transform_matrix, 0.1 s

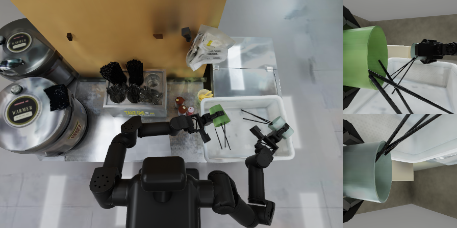R 348 -690 223, 69 -71 -16, 9 -13 99, 88. L 410 -322 243, 33 -93 -17, -8 15 -98, 91. Camera 69 -36 1334, 30 1 -95, 1 -100 -1
right matrix: 0.717 0.090 0.691 0.348 0.697 -0.131 -0.705 -0.690 0.027 0.987 -0.157 0.223; gripper: 0.088
left matrix: -0.941 -0.082 0.328 0.410 -0.337 0.154 -0.929 -0.322 0.025 -0.985 -0.172 0.243; gripper: 0.091

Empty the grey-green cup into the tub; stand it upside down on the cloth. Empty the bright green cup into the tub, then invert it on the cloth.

right matrix: 0.691 0.220 0.689 0.346 0.708 -0.014 -0.706 -0.689 -0.146 0.975 -0.165 0.221; gripper: 0.064
left matrix: -0.943 0.078 0.322 0.409 -0.301 0.210 -0.930 -0.322 -0.141 -0.974 -0.175 0.241; gripper: 0.064
